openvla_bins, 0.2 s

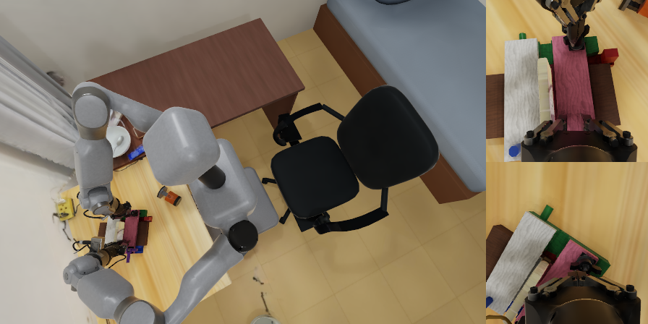R -532 254 1114, -1 44 90, 81 -52 26, 0. L -540 368 1096, 3 -1 100, 100 8 -3, 19. Camera 1188, 0 -31 -95

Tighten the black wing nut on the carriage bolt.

125 123 130 128 128 128 0 128 128 128 128 128 128 58
